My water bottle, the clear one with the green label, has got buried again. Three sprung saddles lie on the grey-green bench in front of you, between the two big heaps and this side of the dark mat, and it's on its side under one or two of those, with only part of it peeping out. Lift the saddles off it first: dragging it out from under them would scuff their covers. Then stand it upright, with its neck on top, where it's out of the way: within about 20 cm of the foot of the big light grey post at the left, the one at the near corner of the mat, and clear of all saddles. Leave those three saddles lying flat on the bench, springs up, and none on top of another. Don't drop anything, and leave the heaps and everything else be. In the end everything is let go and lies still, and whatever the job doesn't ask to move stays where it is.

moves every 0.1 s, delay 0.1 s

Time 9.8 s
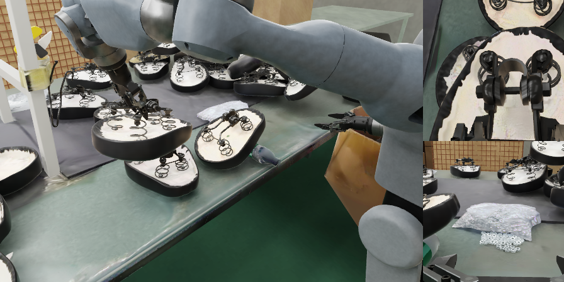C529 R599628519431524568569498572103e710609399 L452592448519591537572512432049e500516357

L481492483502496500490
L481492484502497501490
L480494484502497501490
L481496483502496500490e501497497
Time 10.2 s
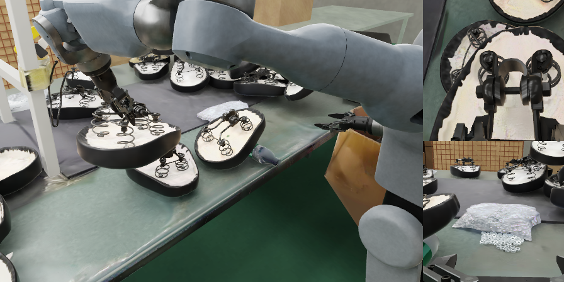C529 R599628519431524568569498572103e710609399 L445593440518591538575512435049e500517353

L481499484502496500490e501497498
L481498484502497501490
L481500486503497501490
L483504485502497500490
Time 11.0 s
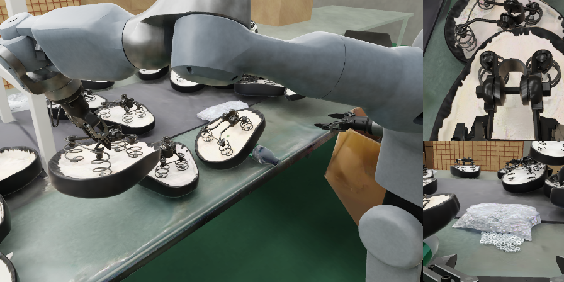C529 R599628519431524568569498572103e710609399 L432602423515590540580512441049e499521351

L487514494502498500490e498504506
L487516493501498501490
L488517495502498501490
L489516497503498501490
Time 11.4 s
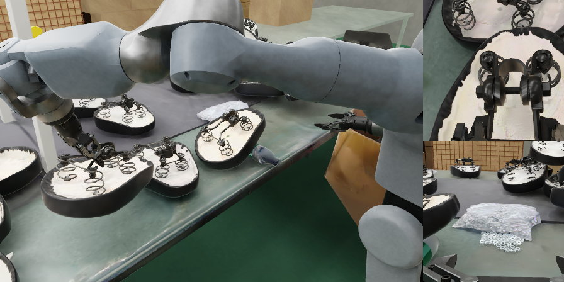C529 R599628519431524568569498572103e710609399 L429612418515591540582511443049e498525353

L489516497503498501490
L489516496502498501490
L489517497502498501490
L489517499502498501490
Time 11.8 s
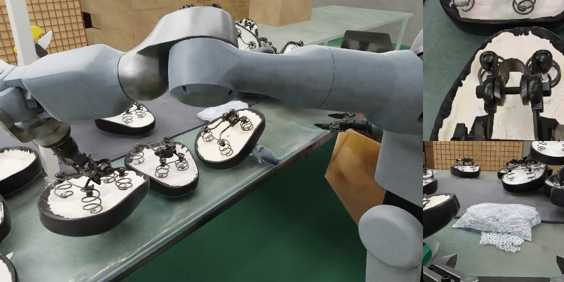C529 R599628519431524568569498572103e710609399 L426622414514590540583512445049e497530354

L492507503
L493505504
L493506506503499501490
L494509504
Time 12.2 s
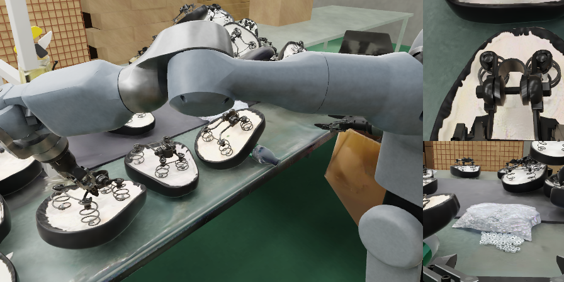C529 R599628519431524568569498572103e710609399 L424629412514590541584512446049e496534356

L494502504
L494499507503500502490
L495499509503500502490
L496501508
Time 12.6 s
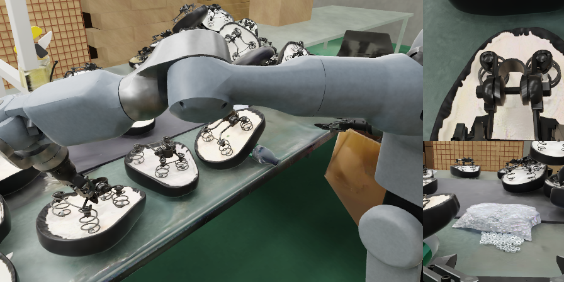C529 R599628519431524568569498572103e710609399 L423633411513590541584512446049e496537358

L498501507
L496498508
L495498508
L495498508
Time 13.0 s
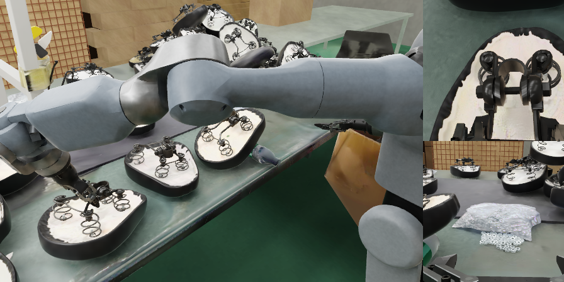C529 R599628519431524568569498572103e710609399 L424637411513590541583512446049e496538358

L495498507
L496496508
L497495509
L497494509
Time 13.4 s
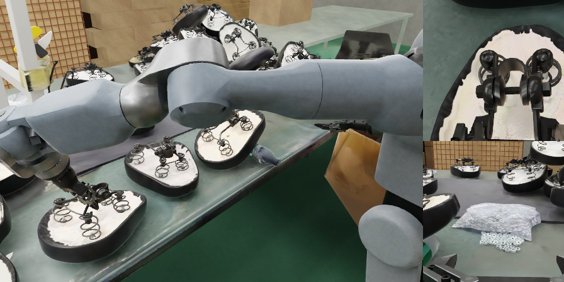C529 R599628519431524568569498572103e710609399 L423638411513590541584512446049e496539359

L497494509
L497494509
L497494509
L497494509
L498495508
L499497503
L499498500
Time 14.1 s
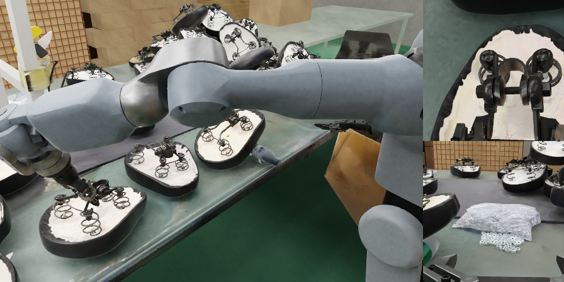C529 R599628519431524568569498572103e710609399 L423637413512590542583514447049e496539359

L499498499
L499500500502500500490
L499502500504500500490
L499504499505499499490
L498504497505499500490
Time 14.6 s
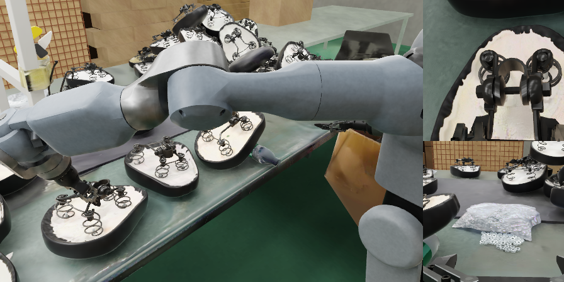C529 R599628519431524568569498572103e710609399 L423638414513588546583515447049e496541359

L498504497504500500490
L499503498504499500490
L499504499503500500490
L500500500500500500490
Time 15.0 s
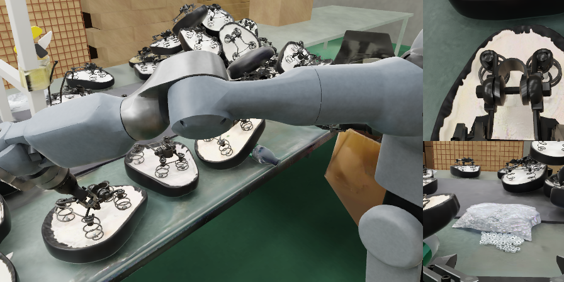C529 R599628519431524568569498572103e710609399 L423640413513585551583518448049e496544358

L500500500500500500490
hold
hold
L500500499500500500540
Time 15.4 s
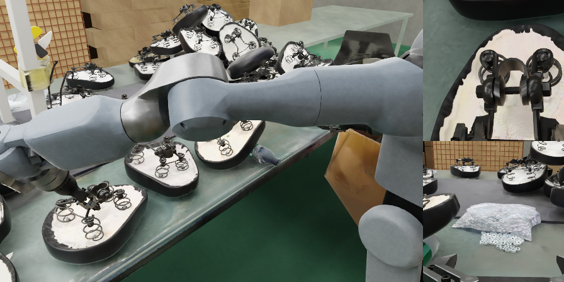C529 R599628519431524568569498572103e710609399 L423640413513585551583518448049e496544358

L500500499500500500540
L500500499500500500534
L501502496499500500515
L502503496
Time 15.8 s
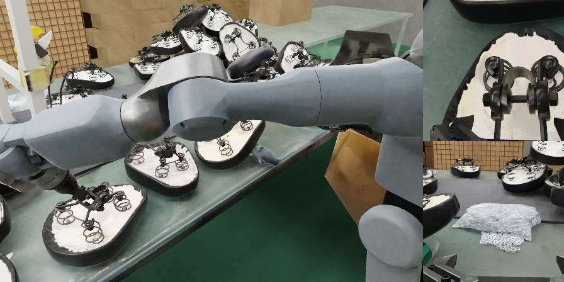C529 R599628519431524568569498572103e710609399 L422639414513584552583519448085e496544358

L503504496
L503504496
L502504495
L502504495
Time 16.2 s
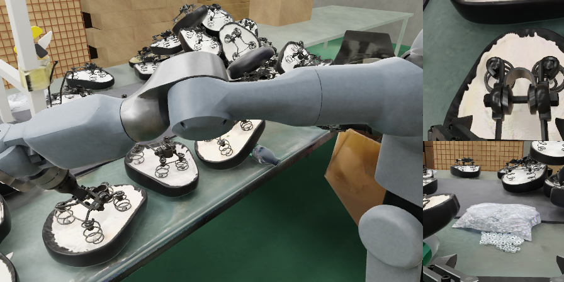C529 R599628519431524568569498572103e711608399 L422639414512584553583520448087e496543357

L502504496
L502504496
L502504495
L502504495
L502504496
L502504496
L502504495
L502504495
L502504496
L502504496
L502504495
L502504495
L502504496
L502504496
L502504495
L502504495
L502504496
L502504496
L502504495
L502504495
L502504496
L502504496
L502504495
L502504495
R505495493 L500494492
R510490487 L498483489500500500500
R515488482e531474498 L497478485
R516489480e537469501 L500479483
R515491477 L507480493500501498500
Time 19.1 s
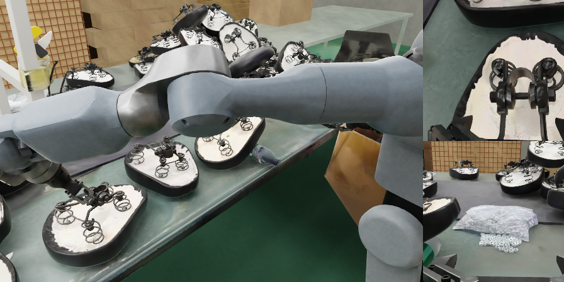C529 R604624514431523568570498571103e717602397 L421631411512584554583521449087e496540354

R515491477 L512481501501502498500
R510494488e519479500 L519488510501503497500
R503498496e515490511 L522492516501503497500
R499499498 L523496518501504497500
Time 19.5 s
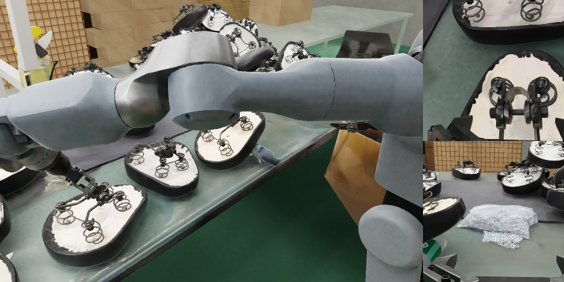C529 R609622508431524568570498572103e726592395 L425623413515582556583521448087e497535349

L522496519501504497500
L522499518501503497500
Re507497508 L522499519501503497500
Re507497509 L522501517501503497500
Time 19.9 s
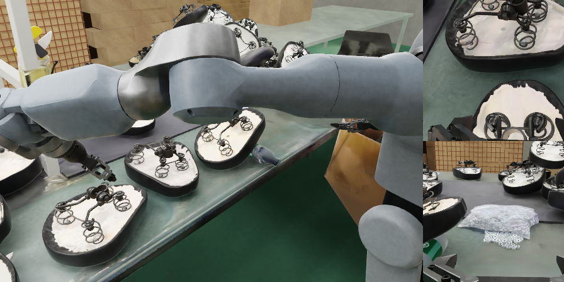C529 R609622507431524568570498572103e728592397 L433620422520579558581520445087e498533347

L522501519501503497500
L523501519501503497500
L522501520501503497500
L522501520501503497500
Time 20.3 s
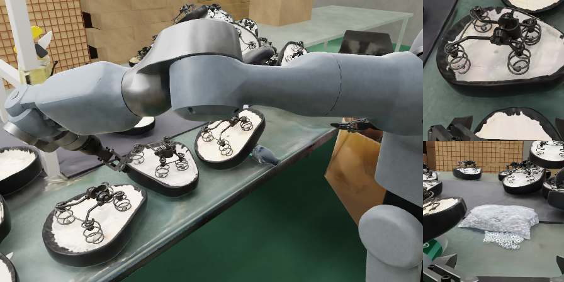C529 R608622507431524568570498572103e729591398 L439619429524577559580519443087e498532347

L522501520501503497500
L522501520501504497500
Re503499505 L522502520502504497500
Re504499505 L522503520502503497500
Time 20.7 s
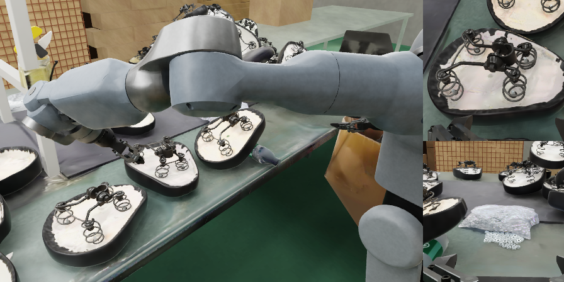C529 R608621507431524568570498572103e729591399 L448617439529574560578518440087e498531349

L523504518501503497500
L523504520501503497500
L523504520501503497500
L522504519501503497500
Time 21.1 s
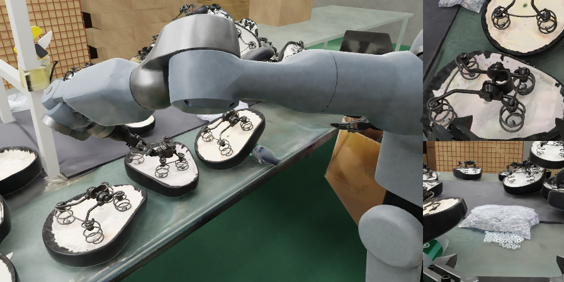C529 R608622507431524568569498572103e730590400 L456617448534571562577517438087e498531351

L522504519501503497500
L522505519501503497500
L523505519501504497500
L522505518501504498500
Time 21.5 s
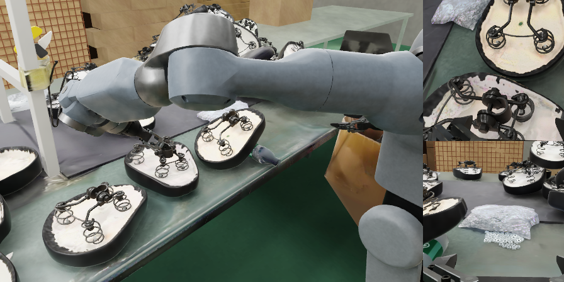C529 R608622507431524568569498572103e730590400 L464617457539567563575517436087e497531354

L522505519501503498500
L522505519501503497500
L523505519501503497500
L522505518501503497500
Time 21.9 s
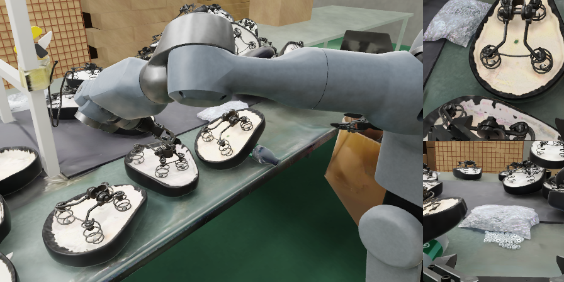C529 R608622507431524568569498572103e730590400 L471617466543564563573517434087e496532359

L522506518501503497500
L522507519501503498500
L522506518501504498500
L522506518502504497500
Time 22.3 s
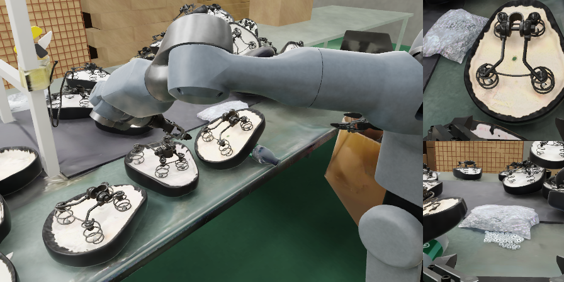C529 R608622507431524568569498572103e730590400 L478617474547561564571516432087e496532363

L520507518502503497500
L519509517501502498500
L520507518501503498500
L521508518501503497500
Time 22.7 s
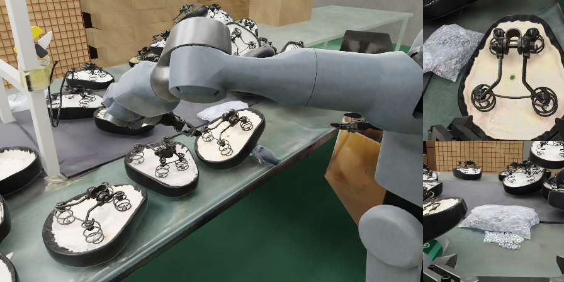C529 R608622507431524568569498572103e730590400 L487618483552557564569517429087e496535370

L520509518501503497500
L518510518501503498500
L518510518501503498500
L510508509e500510506
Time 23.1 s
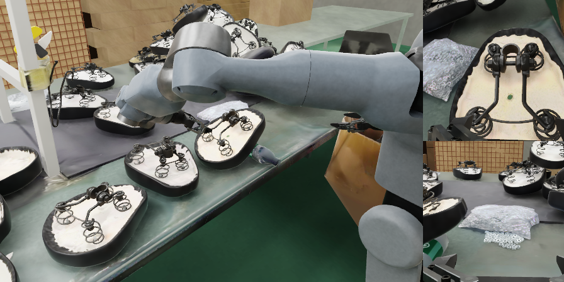C529 R608622507431524568569498572103e730590400 L496620492557552563566516427087e496538377

L508509507500501499500e500511504
L509509508
L513510509500502499500
L509507504
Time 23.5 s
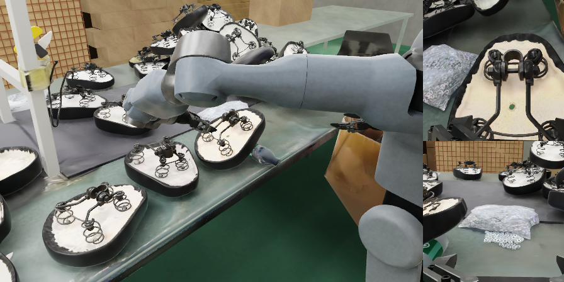C529 R608622507431524568569498572103e730590400 L499622497559550563566517426087e496541381

L506507502
L505506503500501499500
L507507504
L505508502
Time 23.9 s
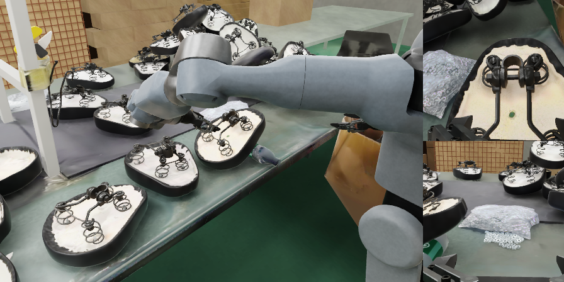C529 R608622507431524568569498572103e730590400 L502623500560549563565517426087e497543383

L504506502
L505506502500501499500
L505506501
L504507501
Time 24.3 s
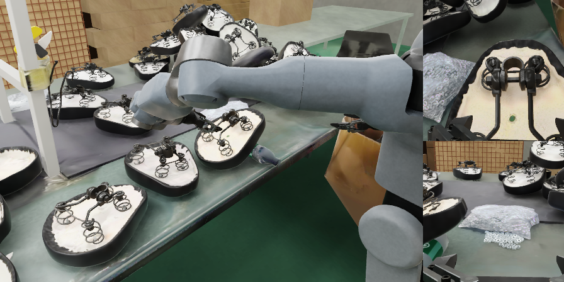C529 R608622507431524568569498572103e730590400 L504624502561548563564517425087e497544385

L502505500
L502504498
L501504497
L501504497
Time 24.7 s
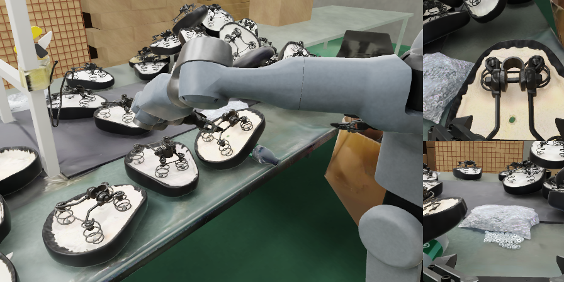C529 R608622507431524568569498572103e730590400 L504624502561548563564517425087e497544386

L501504497
L501504497
L501504497
L501504497
L501504497
L501504497
L501503498
L501502498
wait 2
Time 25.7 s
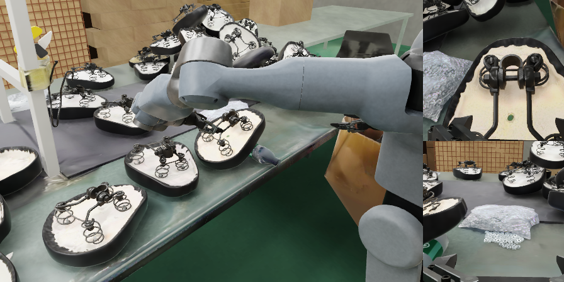C529 R608622507431524568569498572103e730590400 L504625502561548563564516425087e497545386

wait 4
L505505506
L511510512500500501500
L515513514500500502500
L514511513
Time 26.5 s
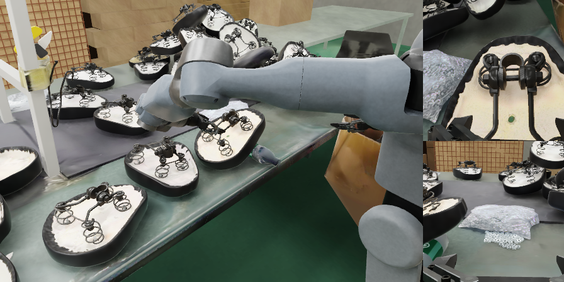C529 R608622507431524568569498572103e730590400 L507628505560549563564517425087e498545388

L510507507
L509507506499500501500
L507507507
L509504507
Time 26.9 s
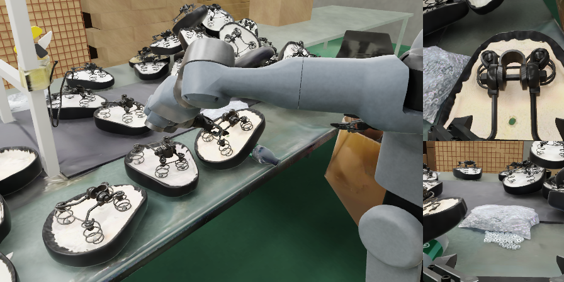C529 R608622507431524568569498572103e730590400 L510631508559550563564518425087e498546390

L506504506
L504504505
L503503505
L501502504
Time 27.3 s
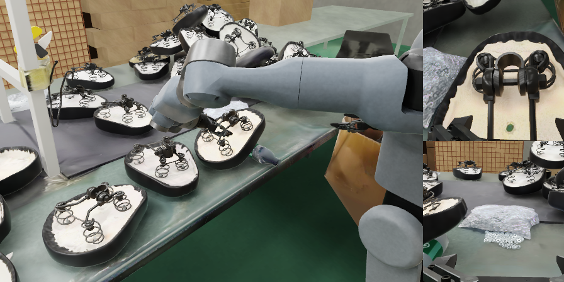C529 R608622507431524568569498572103e730590400 L513633510560550562564517425087e499547393

L501502504
L502503505
L503503505
L503502505
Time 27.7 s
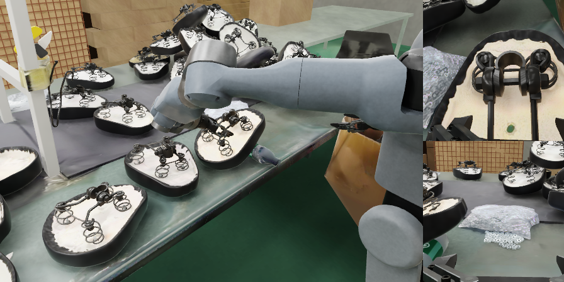C529 R608622507431524568569498572103e730590400 L514634511560551562564517425087e499547394

L501501504500499500460
L500500502500499500460
L501499501501500500460
L500499501501500500460
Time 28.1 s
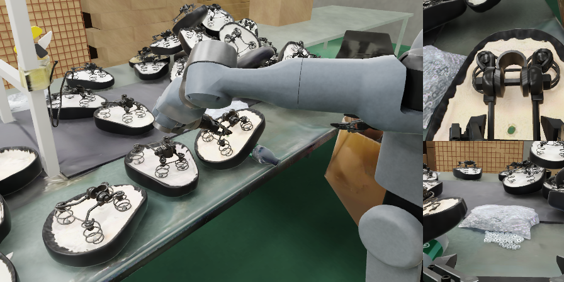C529 R608622507431524568569498572103e730590400 L515634512559551563565517426054e500548394

L501499500500500500460
L501499500500500500460
L501499500500501500460
hold
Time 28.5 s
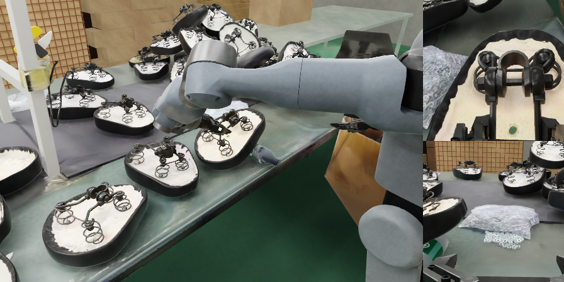C529 R608622507431524568569498572103e730590400 L515634512559551563565518426049e499547394

hold
hold
hold
L501490500
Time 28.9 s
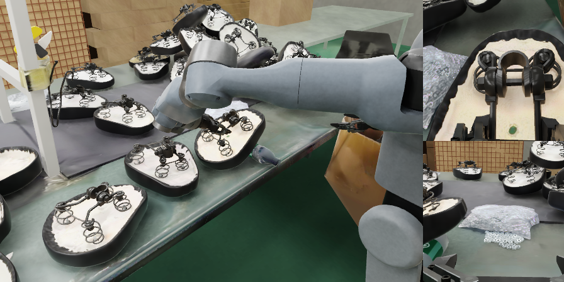C529 R608622507431524568569498572103e730590400 L515634512559551563564518425049e500547394

L501481500
L501472501
L501464506
L501459509
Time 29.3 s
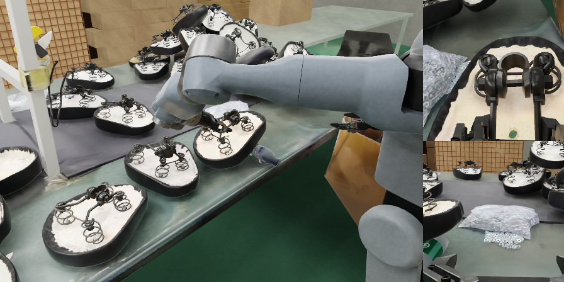C529 R608622507431524568569498572103e730590400 L515630510559553561563516424050e499544392

L503460510502498500490
L509462512501498501490
L513463514501498501490
L517467516500497501490
